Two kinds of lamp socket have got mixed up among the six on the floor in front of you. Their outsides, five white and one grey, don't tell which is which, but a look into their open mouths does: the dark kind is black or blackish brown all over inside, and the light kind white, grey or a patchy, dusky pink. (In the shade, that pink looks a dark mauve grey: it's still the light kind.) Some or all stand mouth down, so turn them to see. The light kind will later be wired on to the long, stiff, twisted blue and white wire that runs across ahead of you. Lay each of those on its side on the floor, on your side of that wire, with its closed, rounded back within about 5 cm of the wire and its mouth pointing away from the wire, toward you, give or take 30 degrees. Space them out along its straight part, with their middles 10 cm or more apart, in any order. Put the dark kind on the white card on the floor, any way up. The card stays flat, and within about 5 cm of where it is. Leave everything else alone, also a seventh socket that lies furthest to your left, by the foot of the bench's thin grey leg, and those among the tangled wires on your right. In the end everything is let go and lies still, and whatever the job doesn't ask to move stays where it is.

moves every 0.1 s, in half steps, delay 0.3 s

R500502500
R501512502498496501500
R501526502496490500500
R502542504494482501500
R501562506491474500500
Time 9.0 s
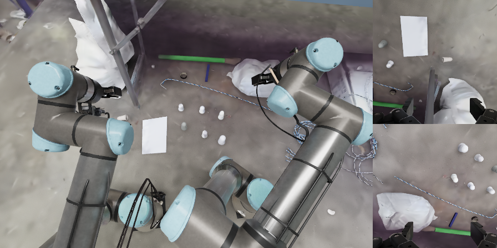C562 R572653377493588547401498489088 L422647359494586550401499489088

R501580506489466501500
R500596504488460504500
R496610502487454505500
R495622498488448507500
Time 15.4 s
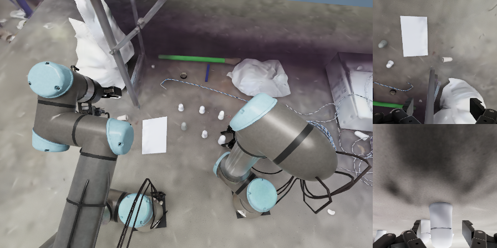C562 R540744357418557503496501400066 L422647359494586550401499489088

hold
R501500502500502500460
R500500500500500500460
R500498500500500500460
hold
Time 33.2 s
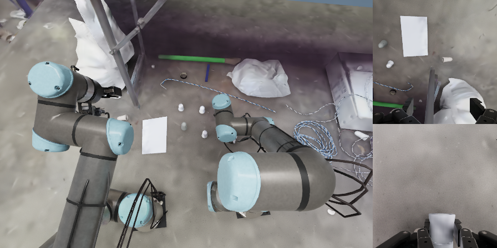C562 R557742360529595486455500411038 L422647359494586550401499489088

R558424592505566504490
R547440575504558503490
R537452557504550503490
R525470539503534501490
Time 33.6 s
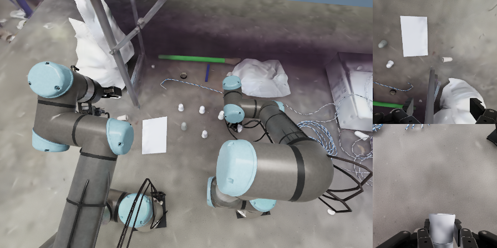C562 R564732371524595481433502426038 L422647359494586550401499489088

R515482524501522502490
R508490511501512502490
R504494507501506502490
R502498504
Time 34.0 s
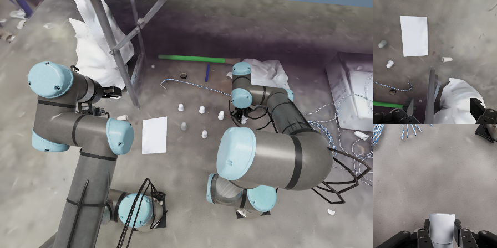C562 R568726378519596478420502440038 L422647359494586550401499489088

hold
hold
hold
hold
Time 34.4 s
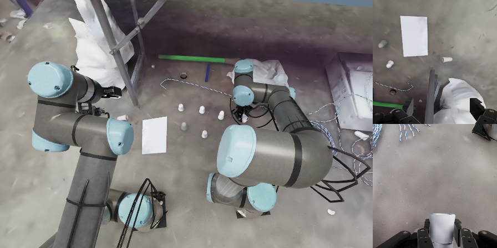C562 R569726378518596477419502442038 L422647359494586550401499489088

hold
R502502504500504500490
R506508515503516501490
R514518531504536500490
R523532551507558501490
R532544569508580502490
R541556582509596504490
R550564591509608504490
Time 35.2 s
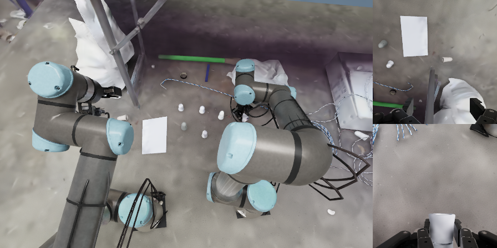C562 R570727381516596477414502450038 L422647359494586550401499489088

R557570594507612505490
R560572593505612504490
R558568585504604503490
R552560572502590504490
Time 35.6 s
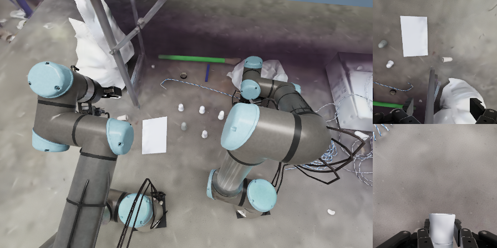C562 R575734391505597477401502488038 L422647359494586550401499489088

R540546554501568502490
R528530535499544503490
R516518521498526501490
R507510510500514500490
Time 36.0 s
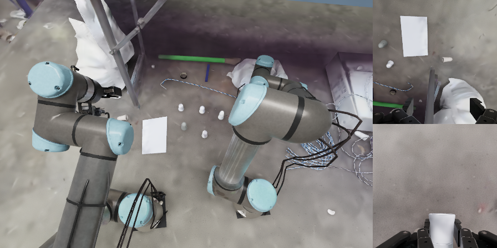C562 R581742400494597479404500529038 L422647359494586550401499489088

R505506504500506500490
hold
hold
hold
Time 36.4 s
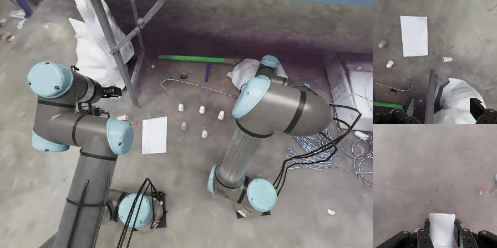C562 R583744403491597479408500539038 L422647359494586550401499489088

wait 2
R499502498
R499506498
R499508498
R499510498
R500510500
R500508500
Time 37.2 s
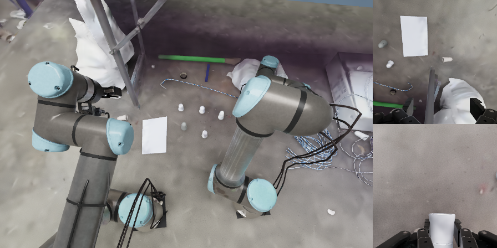C562 R583744403491597479408500540038 L422647359494586550401499489088

R500508500
R500508500
R500508500
R498508501
